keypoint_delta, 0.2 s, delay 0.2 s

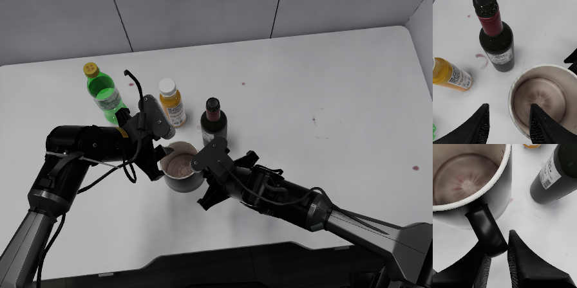R -15 790 222, -36 86 36, 71 0 71, 14. L -119 718 267, 42 85 32, 50 8 -86, 35. Camera 968, -2 94 35, 100 2 0

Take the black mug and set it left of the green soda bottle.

R501499499509500511489500491 L519524512485508495490510487
